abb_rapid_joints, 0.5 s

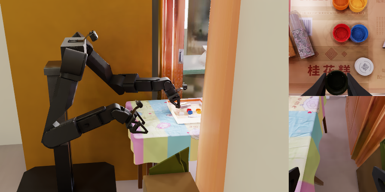R joints 18 11 -8 -128 -14 0 55, 332 -265 102, 83 1 -56, 1 -100 0, 99. L joints 42 -9 -37 67 25 30 -71, 596 132 48, 46 0 -89, 1 -100 0, 28. Camera 150 -1693 791, 12 93 -34, 99 -13 0
T_ROB_R: MoveAbsJ [17.6,11.2,-8.3,-127.7,-13.7,-0.3,55.1], vmax, fine, tool0;
T_ROB_R: g_MoveTo 99.4;
T_ROB_L: MoveAbsJ [41.6,-8.5,-37.5,66.9,25.5,29.8,-71.1], vmax, fine, tool0;
T_ROB_L: g_MoveTo 28.3;

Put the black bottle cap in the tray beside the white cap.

T_ROB_L: MoveAbsJ [42.5,-7.4,-36.8,61.7,26.6,27.8,-67.1], vmax, fine, tool0;
T_ROB_L: g_MoveTo 17.9;
